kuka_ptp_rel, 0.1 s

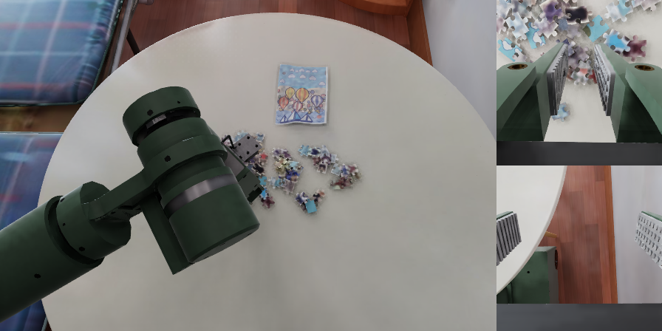R joints 123 -86 73 134 15 -146 -151, 321 -433 131, 32 1 -95, -2 -100 -2, 85. L joints -123 -121 140 -63 3 95 -16, 510 22 32, 26 -8 -96, -64 -76 -11, 22. Camera 279 -48 604, 41 10 -91, 12 -99 -6

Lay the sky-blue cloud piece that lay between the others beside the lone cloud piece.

L: PTP_REL {A1 1.16, A2 -0.59, A3 -0.98, A4 -0.23, A5 3.61, A6 -0.40, A7 -5.55}
L: GRIP(22.9)
